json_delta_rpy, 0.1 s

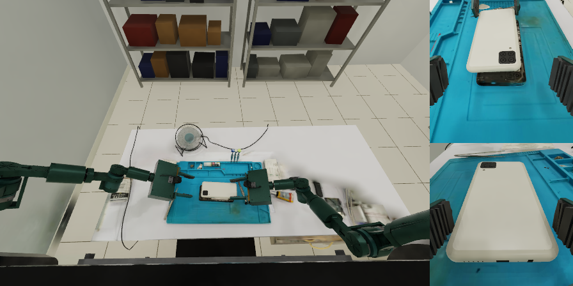R 338 -84 41, 3 94 -33, 100 -6 -7, 78. L 338 110 89, -4 -84 -53, -100 5 0, 79. Base. Camera 61 -1 847, 56 0 -83, -1 -100 -1

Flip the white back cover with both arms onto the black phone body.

{"right": {"position": {"x": -1.3, "y": 0.9, "z": -1.8}, "grip": 0.90}, "left": {"grip": 1.00}}
